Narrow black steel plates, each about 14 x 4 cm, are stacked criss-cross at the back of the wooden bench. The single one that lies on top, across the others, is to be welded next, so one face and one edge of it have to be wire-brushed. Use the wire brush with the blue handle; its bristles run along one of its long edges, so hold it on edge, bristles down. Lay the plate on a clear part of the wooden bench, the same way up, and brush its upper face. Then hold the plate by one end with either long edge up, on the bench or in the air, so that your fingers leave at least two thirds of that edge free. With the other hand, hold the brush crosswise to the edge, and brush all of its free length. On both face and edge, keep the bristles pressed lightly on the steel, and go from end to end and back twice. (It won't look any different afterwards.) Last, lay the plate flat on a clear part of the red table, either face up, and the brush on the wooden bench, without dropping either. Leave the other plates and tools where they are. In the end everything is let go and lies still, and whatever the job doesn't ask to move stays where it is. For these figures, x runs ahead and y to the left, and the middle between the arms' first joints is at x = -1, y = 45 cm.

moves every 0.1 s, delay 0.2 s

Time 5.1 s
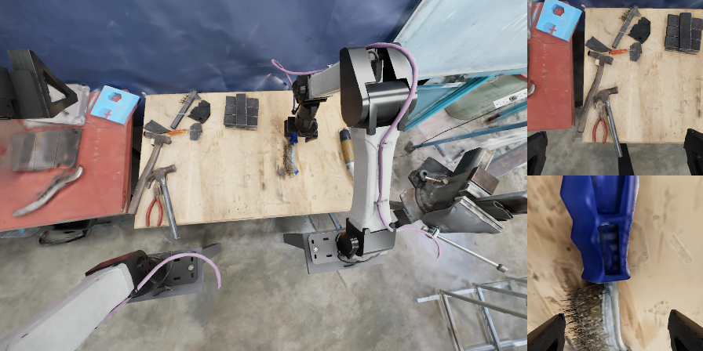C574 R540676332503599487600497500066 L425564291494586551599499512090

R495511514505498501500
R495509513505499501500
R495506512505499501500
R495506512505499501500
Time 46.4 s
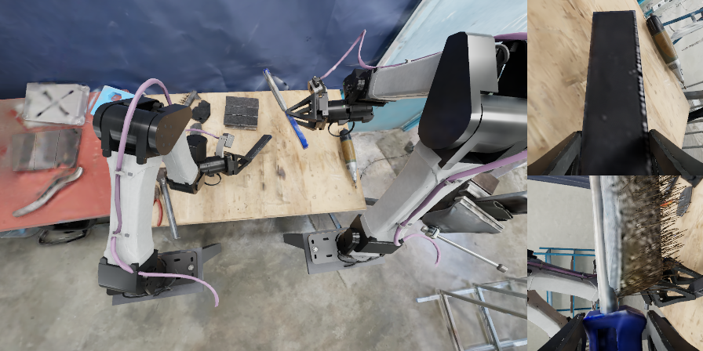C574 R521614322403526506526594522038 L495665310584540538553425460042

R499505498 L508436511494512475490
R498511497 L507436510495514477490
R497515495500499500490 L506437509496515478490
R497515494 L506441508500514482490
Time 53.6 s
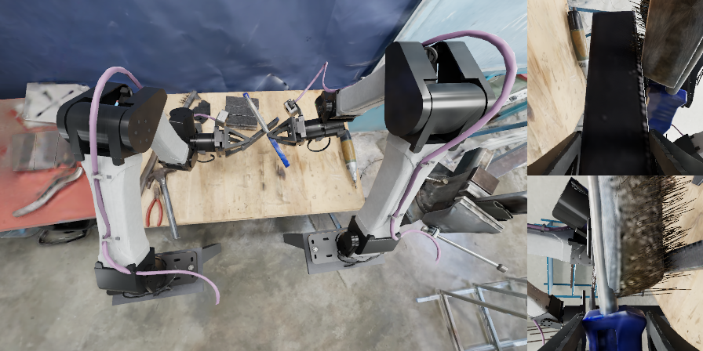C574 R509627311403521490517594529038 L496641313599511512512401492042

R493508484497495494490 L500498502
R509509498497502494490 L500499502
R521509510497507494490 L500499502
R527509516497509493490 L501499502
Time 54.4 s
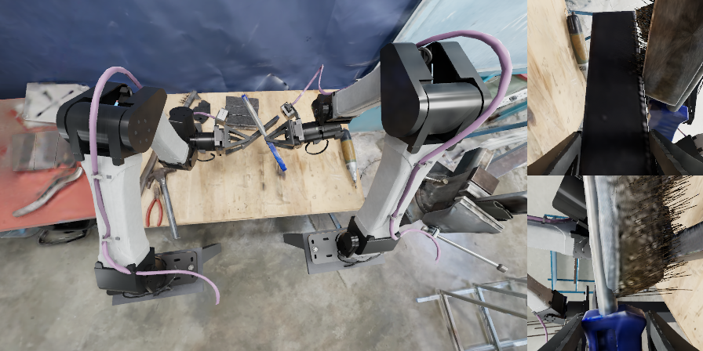C574 R509627310402519490516595528038 L496640314599511513512401490042

R529509527499510494490 L500501498
R528509528499510494490 L500500498
R520509520498508495490
R512498512498505495490
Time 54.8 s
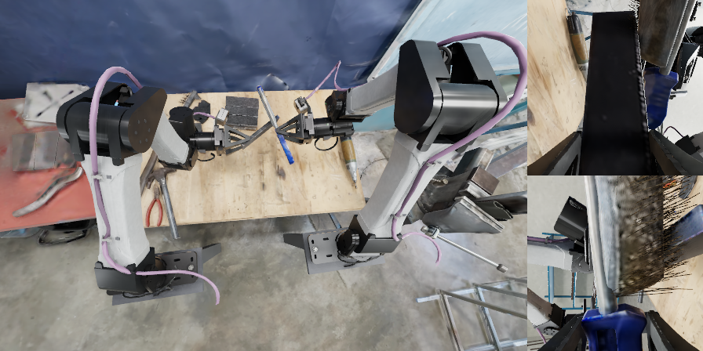C574 R517627317402521500520594526038 L497640314599510513512401491042

R507486507498502496490
R506480505499501495490
R505474505500501496490
R505478506501501497490 L500503500
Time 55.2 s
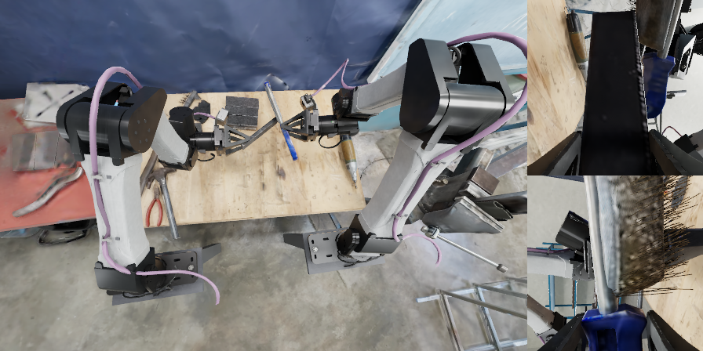C574 R519626319403522504522595522038 L497640314599510512511401491042

R504483507502502498490 L499506501
R504488507 L499508502496497501490
R504489506 L499509502496497501490
R504489506503501499490 L499509502496497501490
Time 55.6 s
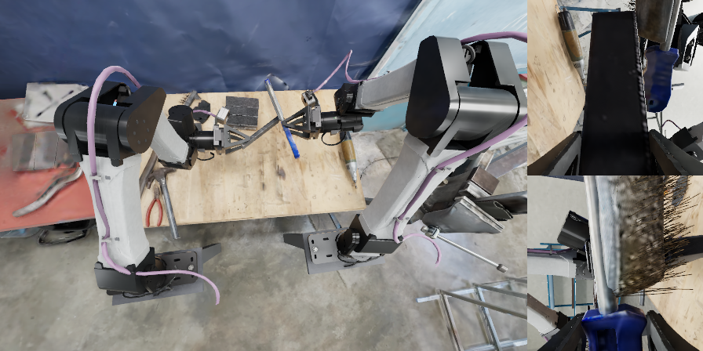C574 R520623319403524503524595521038 L497638313599508510510401486042

R504490506503501499490 L499509502496497501490
R503491505 L499509501495497501490
R502492505 L500509501495497502490
R500495503 L500510500496497502490
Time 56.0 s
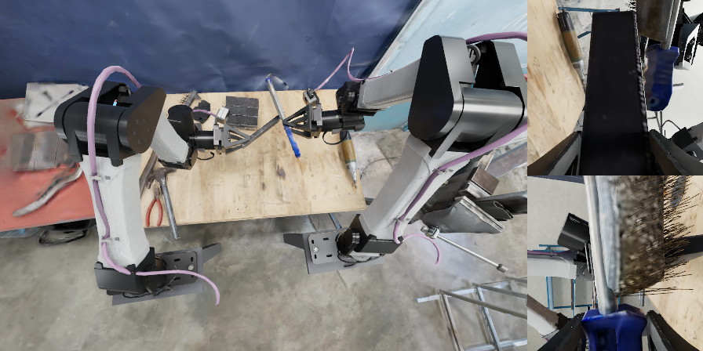C574 R520622320403525504526594521038 L497638314599508510509401486042

R500498502 L499509500496498501490
L499508499497499501490
L500505498
hold
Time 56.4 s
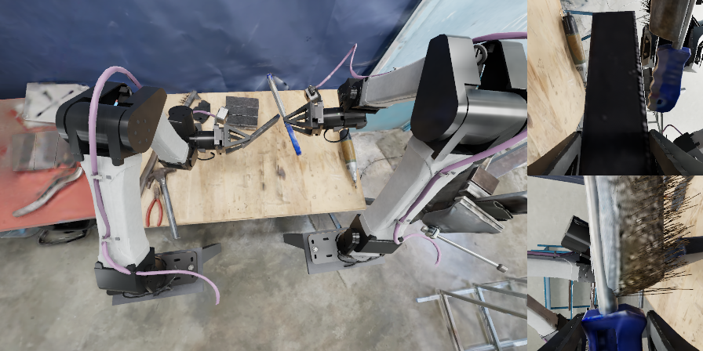C574 R521620321403525505526594523038 L497639314599509512511401489042

hold
hold
hold
L500498500
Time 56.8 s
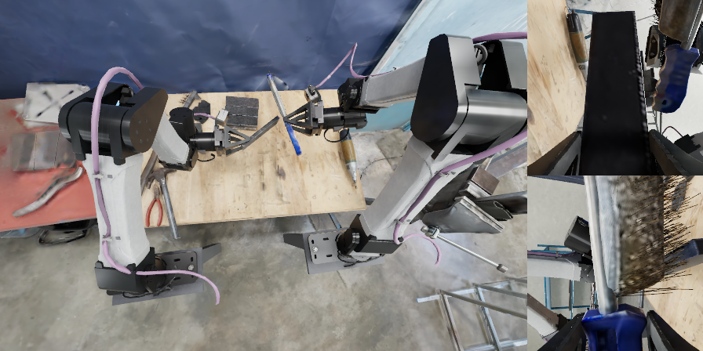C574 R521620321403525505526594523038 L497641314599510513511401491042

L500498500
L500498500
L500497500
L500497500
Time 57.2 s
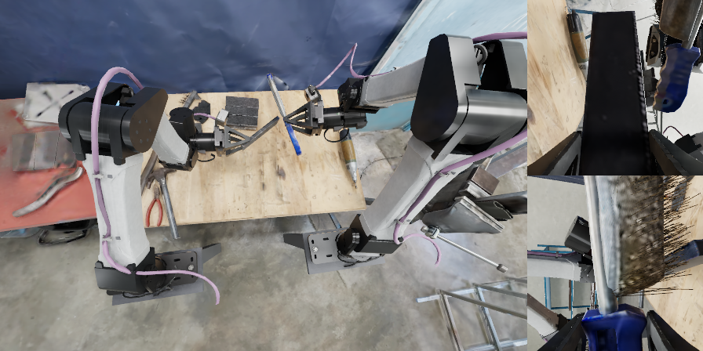C574 R521620321403525505526594523038 L497641314599510513512401491042

L500497500
L495498499502499500490
L490499498503497501490
L478502495506492502490
L467503494510488504490
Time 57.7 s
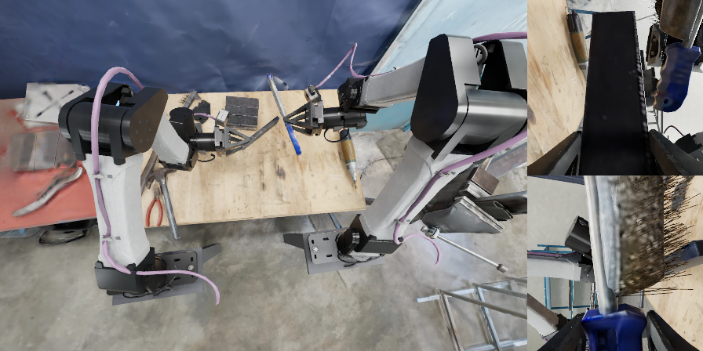C574 R521620321403525505526594523038 L496641314599510513512401490042

R501504499501500497490 L458502496514484506490
R501508498502500495490 L455499500518482507490
R503517496504500488490 L456496501521482509490
R504525494505501482490 L456496500522483510490
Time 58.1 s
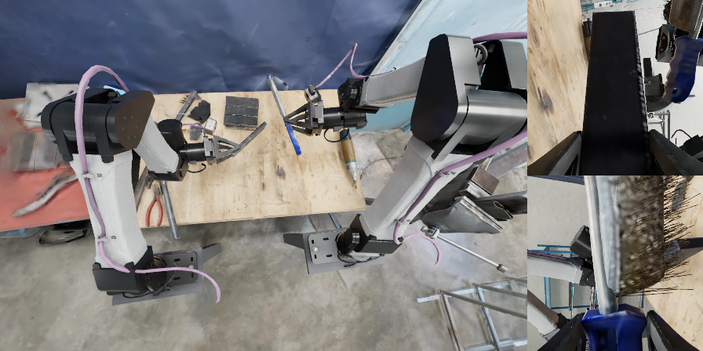C574 R521621321404526505526594523038 L487645309596514524517402490042

R505530493507501476490 L457497499521483511490
R506533495509501473490 L457498498520483512490
R506536497511500472490 L456499498519483513490
R507538497511500471490 L456500497518483514490
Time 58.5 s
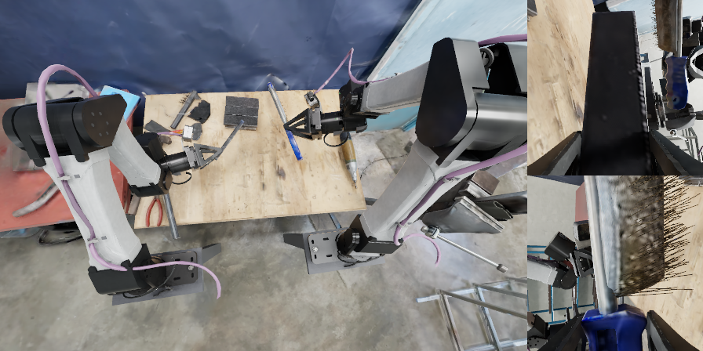C574 R522627318409540507540588525038 L473647308588518544528406482042

R508539498511501470490 L456501496516484515490
R510538499511502470490 L456502495515484516490
R510536502512502470490 L457503494513484517490
R512536503513502470490 L457503493512484517490
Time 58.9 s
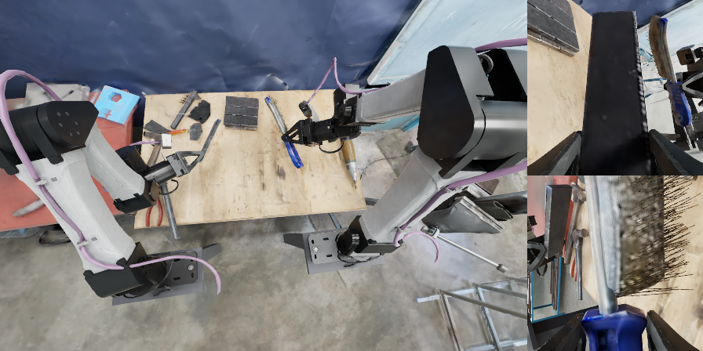C574 R523639315422562509561572532038 L459649306575522562544413478042

R512535504513503470490 L456503493511485518490
R513534505514503470490 L456504493510485518490
R514532506515503470490 L456505492508486518490
R514531508515504471490 L458505491506487518490
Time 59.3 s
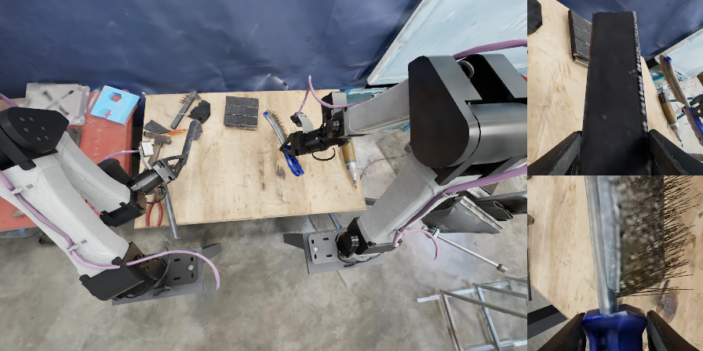C574 R524651311442580512577551538038 L445651305559526576561423480042

R515533507515504471490 L458505490504488518490
R516535506514505471490 L459506490503488518490
R516539504512505473490 L459506490501489517490
R517540504511505476490 L459506489500489517490
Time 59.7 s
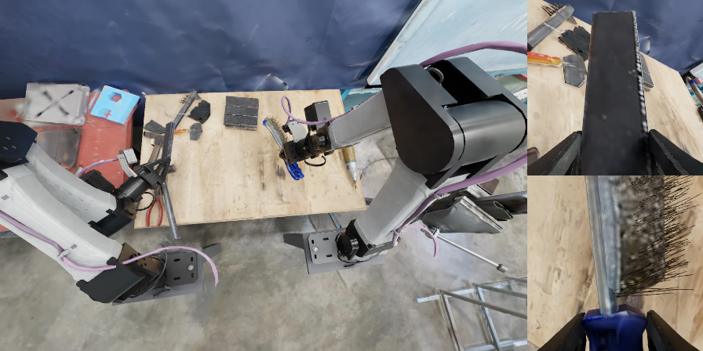C574 R526660310464591521586524545038 L430654303541531586576436487042

R515541507510505483490 L458507489499490516490
R513541508509505488490 L458507489498491516490
R509536509508505493490 L458507490497492516490
R504530512508504496490 L458507490497493515490
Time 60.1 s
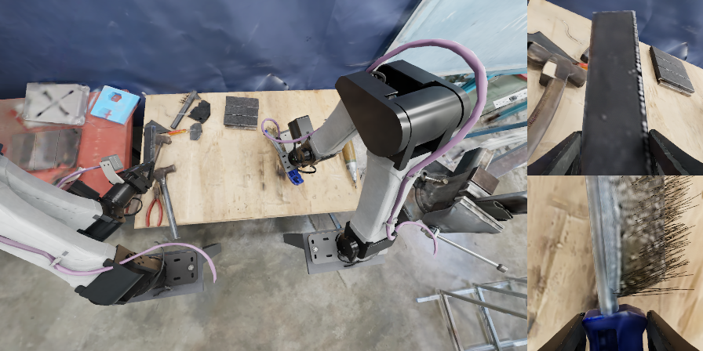C574 R529674308483595525589504546038 L416656300523537590587450498042

R501519516509503498490 L459507490496495515490
R500513515509503498490 L459508489495495514490
R501507511507503498490 L459508489494496513490
R502505507505503498490 L460508489493497513490
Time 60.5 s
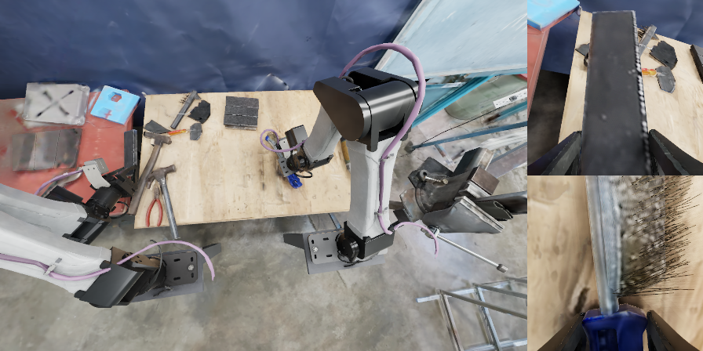C574 R530684309486595526589501545038 L401659298509542590594466506042

R503503504504503498490 L460508489493498512490
R504504503504503498490 L460507488492498512490
R504504501503503497490 L460507488492499511490
R504504501503502497490 L460507488492499511490
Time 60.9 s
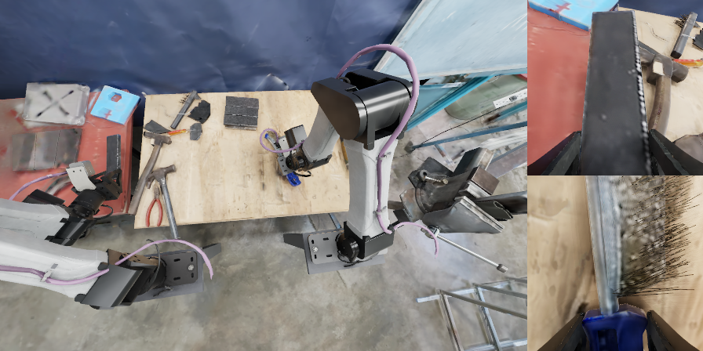C574 R530684311486595529590500544038 L386662295498549587598482512042

R504504499502502498490 L465512490493500509490
R503503499 L472517491494500507490
R503501499 L486526493495501503490
L499535493496500498490
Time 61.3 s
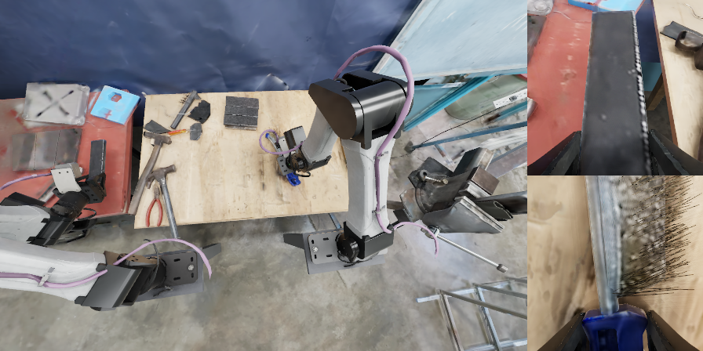C574 R530685311487594531590498543038 L372663292489554584599498514042

L507537493497500495490
L508527494499499495490
L502518497
L497512500
